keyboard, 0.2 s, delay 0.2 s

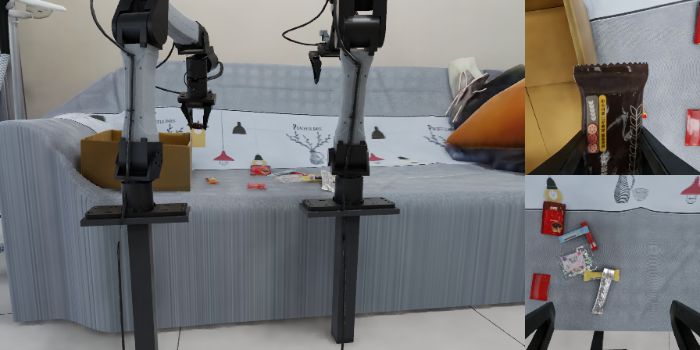R 202 -80 1101, -5 89 46, 99 -2 16, 98. L -191 54 1116, -5 95 29, 100 5 0, 39. Camera 226, 0 18 98, 100 0 0

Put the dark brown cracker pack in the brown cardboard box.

L> a22 r2 w5 e1 x2
